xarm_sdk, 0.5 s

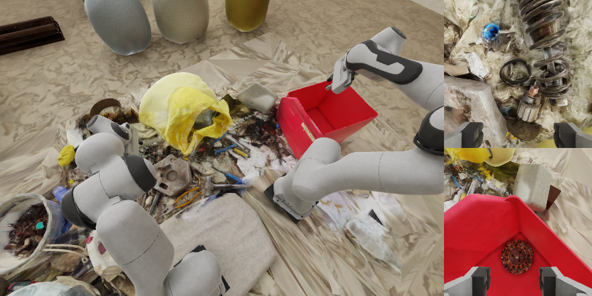R 247 -714 405, 30 19 -94, 53 -85 0, 43. L 657 202 154, -21 -29 -93, 92 -37 -9, 60. Camera 35 117 1051, 35 -27 -90, -61 -79 0
right.set_servo_cartesian([247.1, -713.7, 405.2, -180.0, -20.5, 32.3])
right.set_gripper_position(468)
left.set_servo_cartesian([657.1, 202.0, 154.3, -174.2, 20.2, 70.1])
left.set_gripper_position(649)

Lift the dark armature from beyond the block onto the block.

right.set_servo_cartesian([247.5, -714.0, 404.6, -180.0, -20.3, 32.3])
right.set_gripper_position(466)
left.set_servo_cartesian([663.7, 174.1, 132.1, -173.1, 21.5, 70.7])
left.set_gripper_position(681)
